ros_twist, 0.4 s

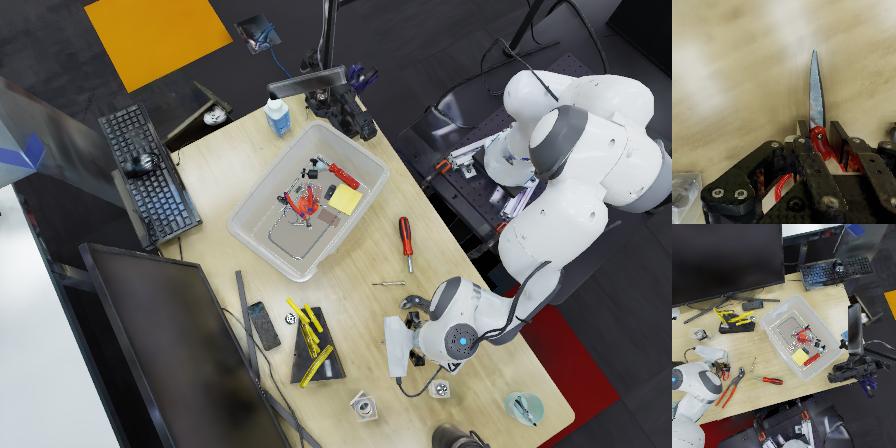R 549 171 26, 9 -13 -99, -58 -81 6, 24. Camera 719 84 1252, -18 -22 -96, -77 64 0

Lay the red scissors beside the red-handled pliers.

twist: {linear: {x: -0.001, y: 0.000, z: -0.001}, angular: {x: 0.02, y: 0.00, z: 0.01}}
gripper: {position: 0.045}
